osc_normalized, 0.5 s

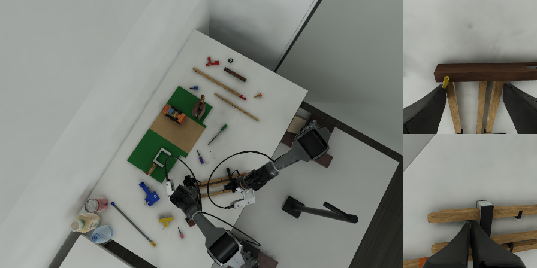R 174 38 13, 18 16 -97, 69 68 24, 0. L 304 152 22, -17 -17 -97, 68 -74 1, 65. Camera 291 131 1440, 8 -14 -99, -86 -50 0

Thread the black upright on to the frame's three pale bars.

[0.064, 0.067, -0.001, 0.000, 0.000, 0.000, 1.00, 0.000, 0.000, 0.000, 0.000, 0.000, 0.000, 0.43]
